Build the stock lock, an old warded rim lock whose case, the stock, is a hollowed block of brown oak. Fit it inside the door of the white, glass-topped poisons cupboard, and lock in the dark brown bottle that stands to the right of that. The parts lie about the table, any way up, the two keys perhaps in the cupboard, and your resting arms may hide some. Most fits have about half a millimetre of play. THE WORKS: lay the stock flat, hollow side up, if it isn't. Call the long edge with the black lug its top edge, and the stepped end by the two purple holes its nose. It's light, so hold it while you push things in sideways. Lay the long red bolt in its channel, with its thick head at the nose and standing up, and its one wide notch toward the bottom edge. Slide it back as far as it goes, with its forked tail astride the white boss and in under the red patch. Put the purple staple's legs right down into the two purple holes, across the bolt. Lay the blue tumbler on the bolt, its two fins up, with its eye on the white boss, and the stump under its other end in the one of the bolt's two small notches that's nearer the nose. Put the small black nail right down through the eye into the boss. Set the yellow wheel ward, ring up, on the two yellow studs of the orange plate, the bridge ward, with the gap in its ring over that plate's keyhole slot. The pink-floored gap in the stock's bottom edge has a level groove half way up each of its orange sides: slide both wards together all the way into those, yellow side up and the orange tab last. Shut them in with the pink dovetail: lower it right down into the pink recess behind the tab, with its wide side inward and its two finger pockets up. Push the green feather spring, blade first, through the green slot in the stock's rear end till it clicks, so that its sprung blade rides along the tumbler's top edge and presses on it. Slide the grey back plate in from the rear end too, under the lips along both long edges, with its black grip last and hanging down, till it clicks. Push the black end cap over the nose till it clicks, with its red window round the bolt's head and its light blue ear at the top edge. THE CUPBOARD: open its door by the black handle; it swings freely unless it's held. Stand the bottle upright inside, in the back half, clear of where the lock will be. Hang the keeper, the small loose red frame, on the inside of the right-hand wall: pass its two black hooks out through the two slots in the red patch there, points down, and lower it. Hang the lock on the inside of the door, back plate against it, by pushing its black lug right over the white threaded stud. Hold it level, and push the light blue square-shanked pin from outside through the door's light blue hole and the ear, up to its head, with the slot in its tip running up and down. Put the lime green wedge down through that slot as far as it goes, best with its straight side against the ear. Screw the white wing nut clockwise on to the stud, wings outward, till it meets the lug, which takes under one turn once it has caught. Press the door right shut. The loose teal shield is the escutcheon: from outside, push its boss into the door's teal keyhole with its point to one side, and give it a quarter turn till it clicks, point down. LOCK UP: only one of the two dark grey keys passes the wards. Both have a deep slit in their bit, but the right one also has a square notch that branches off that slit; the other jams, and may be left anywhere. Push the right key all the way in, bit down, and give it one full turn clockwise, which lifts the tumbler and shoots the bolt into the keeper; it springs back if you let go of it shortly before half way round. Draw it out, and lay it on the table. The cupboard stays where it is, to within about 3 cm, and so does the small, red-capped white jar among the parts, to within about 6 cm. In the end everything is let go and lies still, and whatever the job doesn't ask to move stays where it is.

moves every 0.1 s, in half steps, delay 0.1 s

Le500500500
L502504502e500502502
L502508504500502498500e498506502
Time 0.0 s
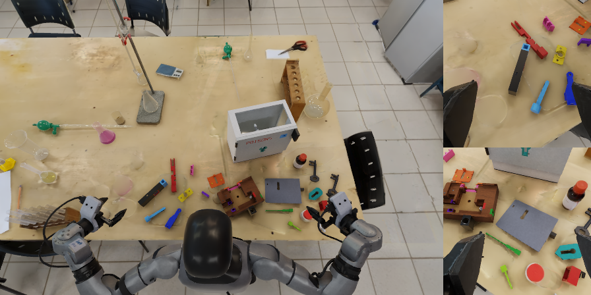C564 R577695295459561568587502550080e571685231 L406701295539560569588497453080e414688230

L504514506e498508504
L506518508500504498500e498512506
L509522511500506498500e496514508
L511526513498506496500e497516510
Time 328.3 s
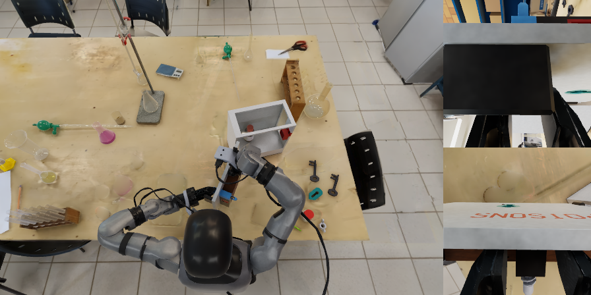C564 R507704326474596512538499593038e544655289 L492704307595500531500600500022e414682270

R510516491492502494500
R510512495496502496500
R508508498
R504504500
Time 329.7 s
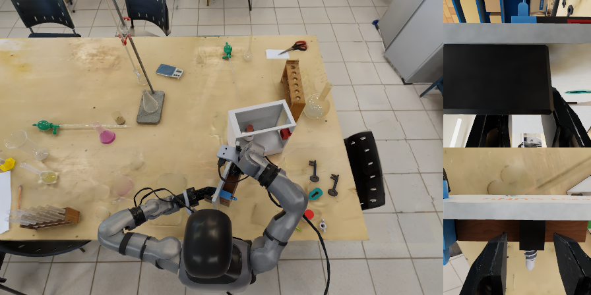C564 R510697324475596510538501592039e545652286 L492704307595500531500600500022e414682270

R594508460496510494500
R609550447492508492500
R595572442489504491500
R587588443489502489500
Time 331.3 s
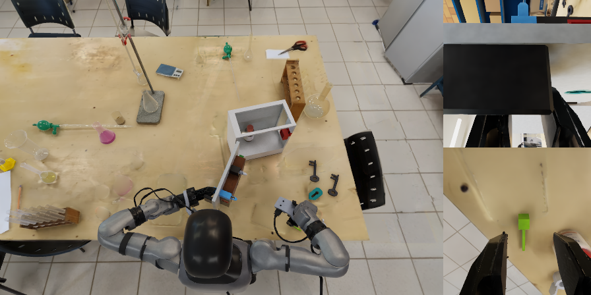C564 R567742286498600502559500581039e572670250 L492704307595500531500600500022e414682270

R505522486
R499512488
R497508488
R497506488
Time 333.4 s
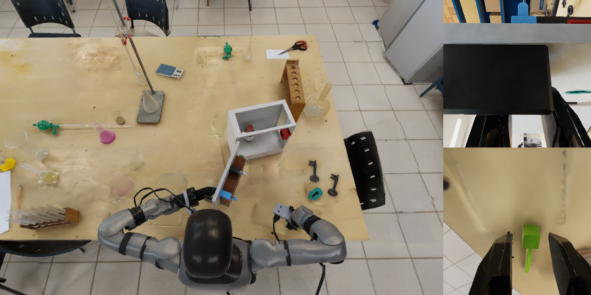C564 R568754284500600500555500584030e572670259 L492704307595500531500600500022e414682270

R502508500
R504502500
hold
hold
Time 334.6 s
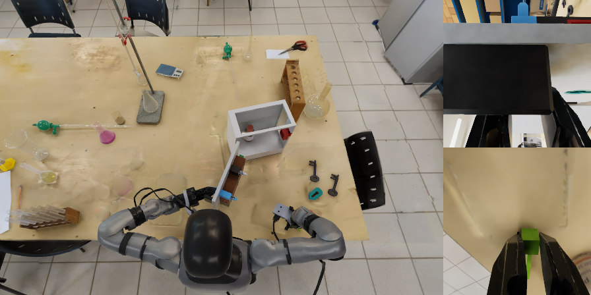C564 R568756284500600500556500583014e572670260 L492704307595500531500600500022e414682270

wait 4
R500494500
R500488500
R494468502500500502490
R486450507502498506490
R457430525512494525490
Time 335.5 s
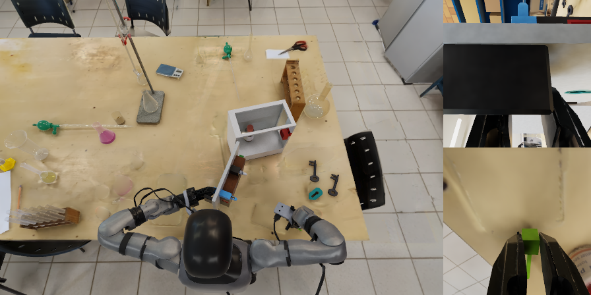C564 R568752284499600501558500582014e572670257 L492704307595500531500600500022e414682270

R430420540519488543490
R413412551525484555490
R407406554527480556490e494496472
R409402550530482558490e495494480
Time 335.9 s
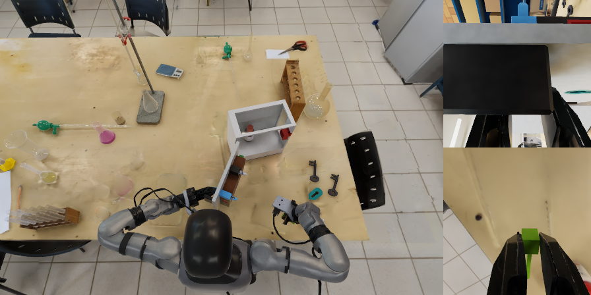C564 R557739290474596511554505584014e572671246 L492704307595500531500600500022e414682270

R409394550532482560490
R409386554538484560490
R411388545536484560490
R412386537536486560490
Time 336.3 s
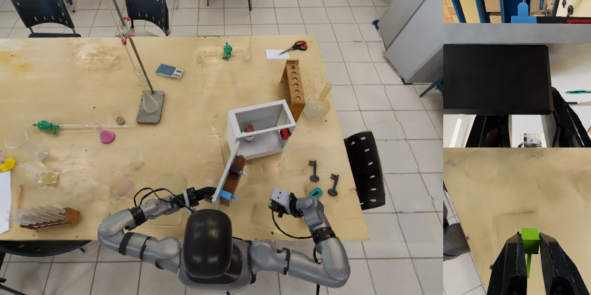C564 R541723298441578522543507590014e571671244 L492704307595500531500600500022e414682270

R416384533538488560490
R417382525538490558490
R417382519538492558490e498492502
R416384509536496560490e498492498
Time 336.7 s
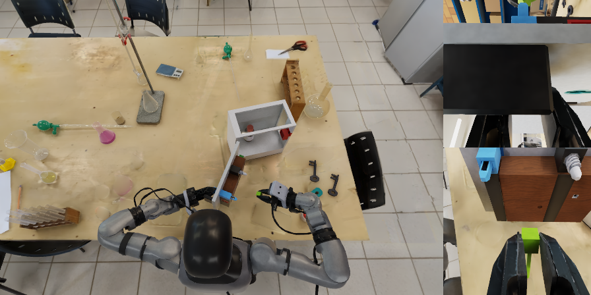C564 R528704304418547532536500593014e571672243 L492704307595500531500600500022e414682270

R412378503538498560490
R403400482528502558490
R401434460511502555490
R434480466500500536490
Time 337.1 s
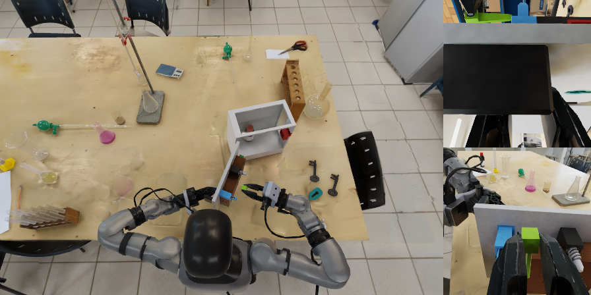C564 R512687303408512537537495593014e571672243 L492704307595500531500600500022e414682270

R467510482499500518490
R492520494
R496512496
R498502498e499488510
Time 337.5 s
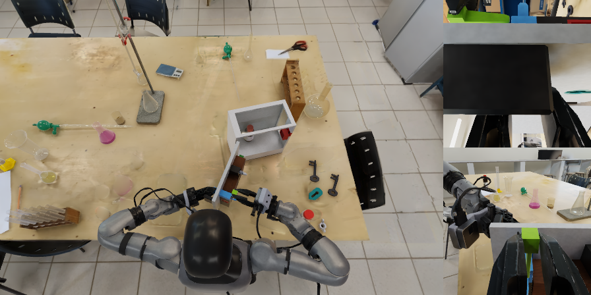C564 R506687300408501538538499592013e571672245 L492704307595500531500600500022e414682270

Re499488510
R496494498
R496488498506496502490
R496498498
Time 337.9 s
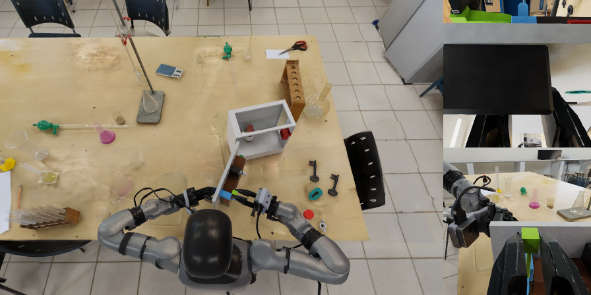C564 R506688300408501538538499592013e571671246 L492704307595500531500600500022e414682270

hold
hold
hold
hold
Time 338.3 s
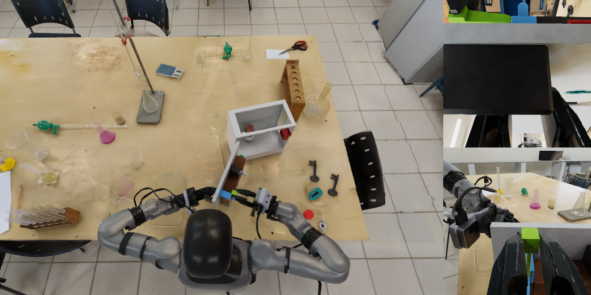C564 R506688300407501537537499593013e571670246 L492704307595500531500600500022e414682270

R498504500500502500490
R498508498
R496512496502504500490
R494510496
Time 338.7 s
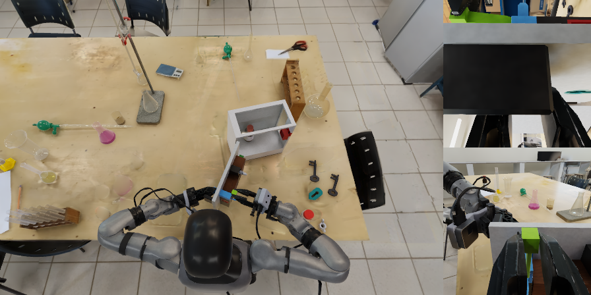C564 R506688300408500539539499592013e571670247 L492704307595500531500600500022e414682270

R496510496
R498512496
R498514496
R500514498
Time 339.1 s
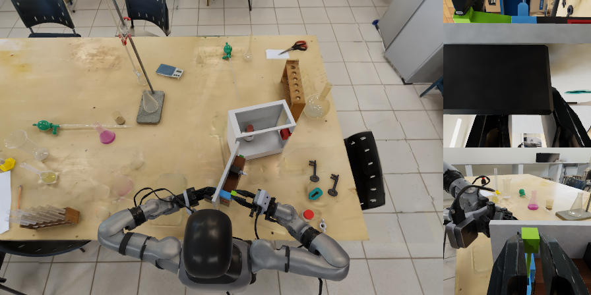C564 R505689300408499539539498592013e572670248 L492704307595500531500600500022e414682270

R500518498
R500518500
R500516502
R500512500
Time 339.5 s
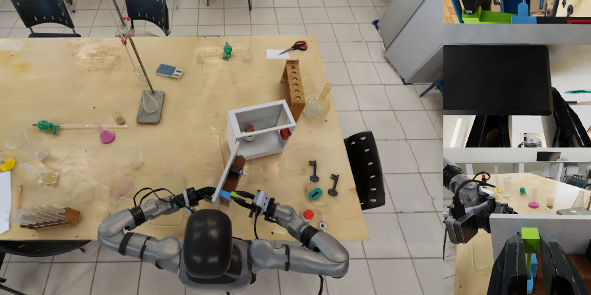C564 R505692300408500539539498592013e572670250 L492704307595500531500600500022e414682270

R500514500
R500516500
R500516500
R500516500
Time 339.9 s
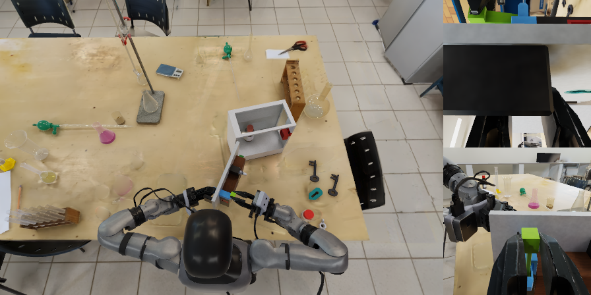C564 R505693300408499539539498592013e572670253 L492704307595500531500600500022e414682270

R500500500500500500490
R500500500
hold
hold
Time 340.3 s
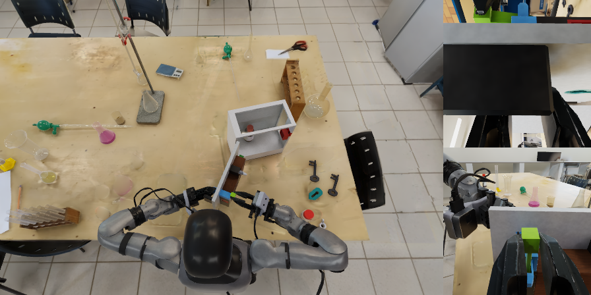C564 R505694300408500539539498592014e572670254 L492704307595500531500600500022e414682270

hold
hold
R498506500
R498512500
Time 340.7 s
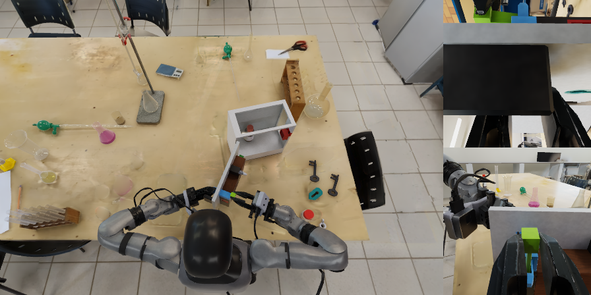C564 R505694300408499539539498592014e572670254 L492704307595500531500600500022e414682270

R498518500
R500522502498500500490
R500524502
R500526500496502498490
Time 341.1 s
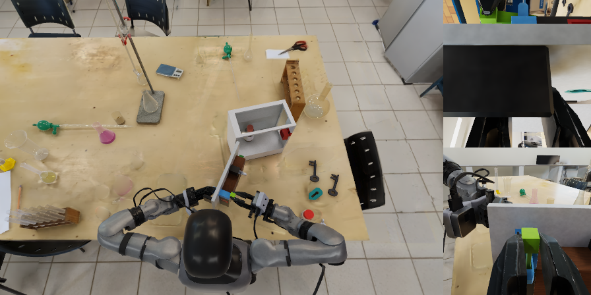C564 R505696300408497539539499592014e572670258 L492704308595500532500600500022e414682270

R502526500496502496490
R502528500494502494490
R502518500496500494490e504508494
R502518498496500494490e503506490
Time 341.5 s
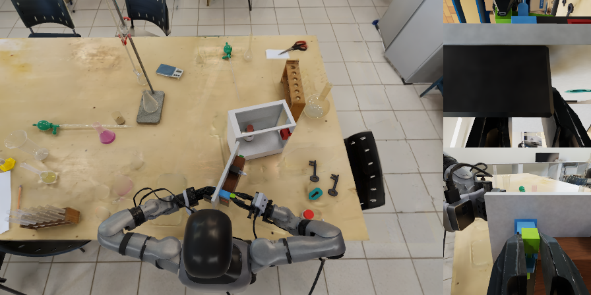C564 R505699301408498540540500592014e572671262 L492704308595500532500600500022e414682270

R502520500495498490490
R498522498495498490490
R500528498493498490490
R502532498491500489490
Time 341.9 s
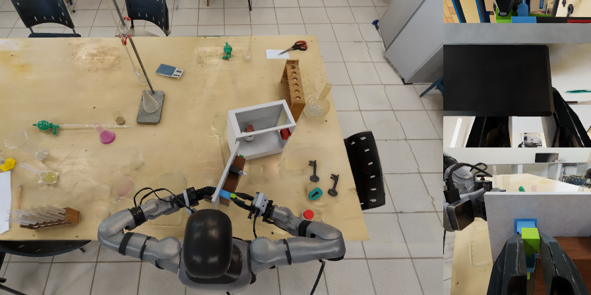C564 R505699301408498540540500592014e572672261 L492704308595500531500600500022e414682270

R504534500491500487490
R502534500489500487490
R502534500489500489490
R502534498489500489490
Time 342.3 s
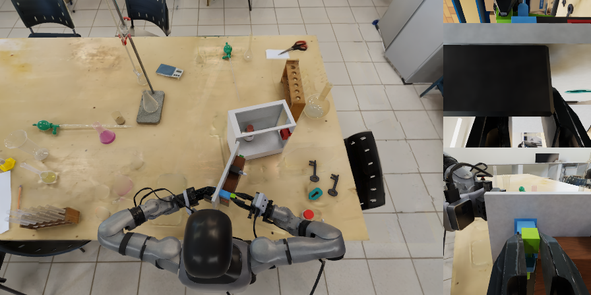C564 R505699301408498540540500592014e572672261 L492704308595500531500600500022e414682270

R502534498489500489490
R502532498489500489490
R504534498489500489490
R502534498489500489490
R502534498489500489490
R502534498489500489490
R500516498496500494514
R498500500500500500513
R500492500502500502509
R498486498
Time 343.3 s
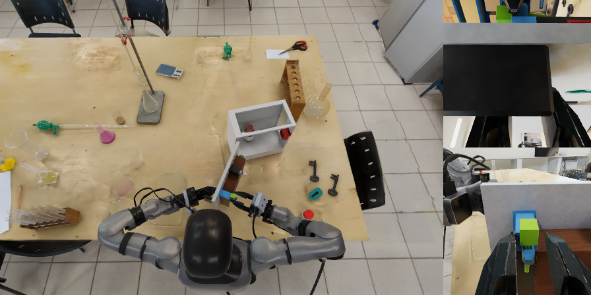C564 R505701301409501540540501591025e572672261 L492704308595500531500600500022e414682270

R498494496
R498498496
hold
hold
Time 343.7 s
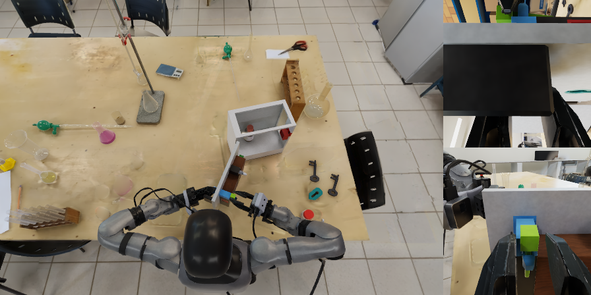C564 R505700301408499540540501592025e572672261 L492704308595500531500600500022e414682270

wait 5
R506500498500500500517
R512500495500500500517
R529500488500500500509
R545504483
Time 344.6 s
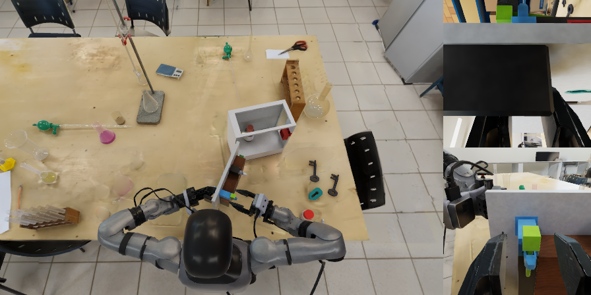C564 R506699300408499539539499592041e572671259 L492704308595500531500600500022e414682270

R567522488490506497500
R580540491479508491500
R596560498469510484500
R604574502463512480500
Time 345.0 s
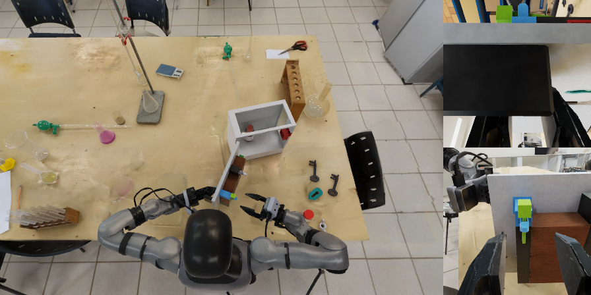C564 R517703297409505541541503591041e572670253 L492704308595500531500600500022e414682270

R612580501457514479500
R616578501455516479500
R622572497453520477500
R624568495450520475500
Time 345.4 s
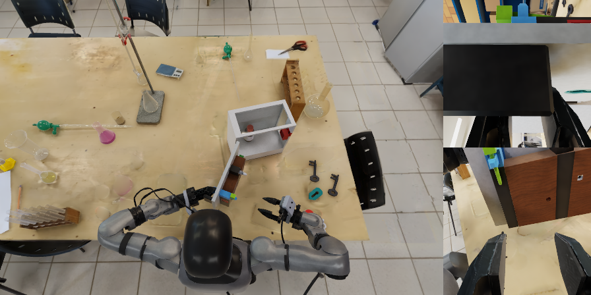C564 R535716296413526542547520586041e572669250 L492704308595500531500600500022e414682270

R630562490448524471500
R632556488446526469500
R633548482444530465500
R635542478444534463500
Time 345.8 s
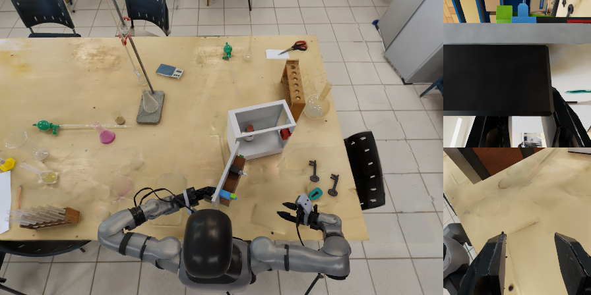C564 R555726294424552540561535571041e571668250 L492704308595500531500600500022e414682270

R631536472445538459500
R628532468447540457500
R620526467449542455500
R618524463451544453500
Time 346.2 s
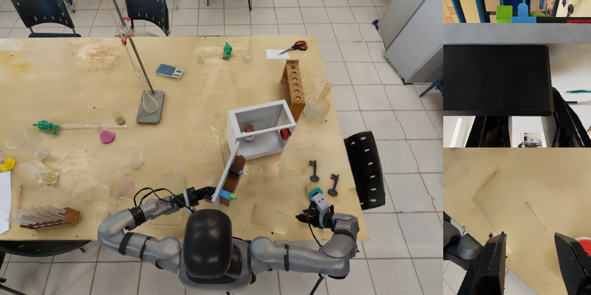C564 R575733290446578531581538545041e571668250 L492704308595500531500600500022e414682270

R608526463455544451500
R602528462455544449500
R594534468457544449500
R587538475457546447500
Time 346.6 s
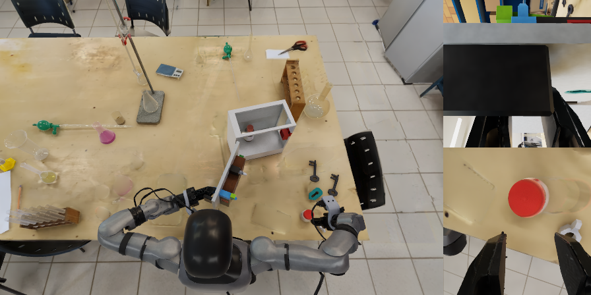C564 R591738284476596516597521515041e572669253 L492704308595500531500600500022e414682270

R563538482470534460500
R543532485482526475500
R527520490493514486500
R521508491498510492500
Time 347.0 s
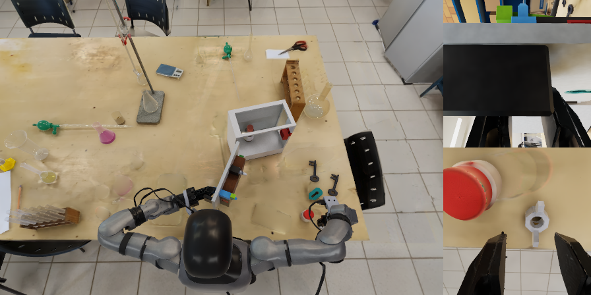C564 R599745282497600501600503498041e572671259 L492704308595500531500600500022e414682270

R518500493500506494500
R516498493500504496500
R514498495500504496500
R514498493498504496500
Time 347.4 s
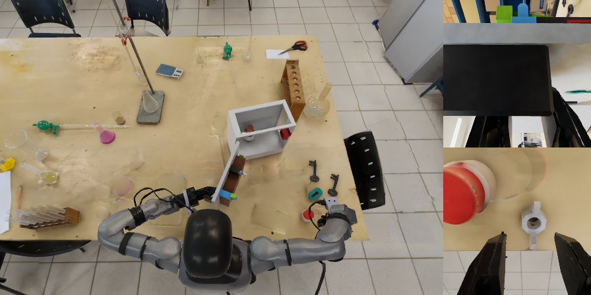C564 R600746282499600501600501496041e572672260 L492704308595500531500600500022e414682270

R514498493498504496500
R510498493
R506498496
hold
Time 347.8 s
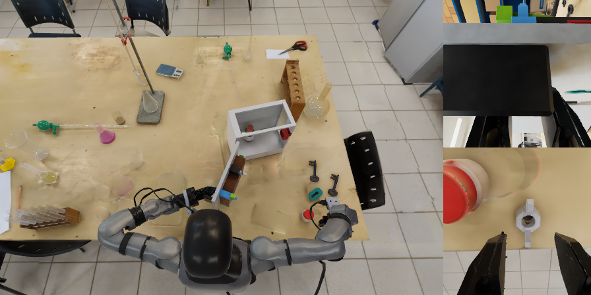C564 R601746281500600500600500495041e572672260 L492704308595500531500600500022e414682270

hold
hold
hold
R500514500
R500526500
